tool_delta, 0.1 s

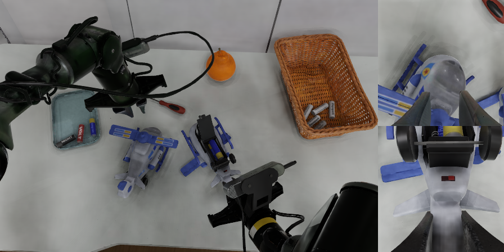R 91 700 237, -35 56 75, 90 0 43, 16. L -115 608 377, 14 99 8, 95 -16 27, 22. Camera 761, 0 88 48, 100 0 0

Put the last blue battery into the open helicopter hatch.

R498500500500497499484 L544438521498500503499
